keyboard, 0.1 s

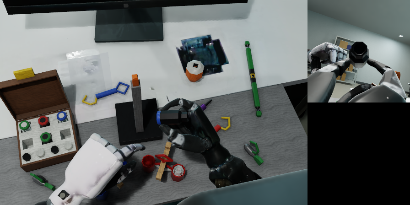R 20 576 280, -86 -50 -10, 3 -25 97, 25, tips 3 88 173, 5 137 185, -7 91 119, -27 92 121, -46 95 119. L -33 622 219, 72 58 38, 39 -79 47, 35, tips 14 101 164, 16 159 170, 22 103 108, 41 105 108, 58 110 104. Camera 868, 0 88 48, 100 0 0

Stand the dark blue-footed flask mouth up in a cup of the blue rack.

R> d4 f8 i5 e3 l4 x11 L> d5 f6 w2 x1
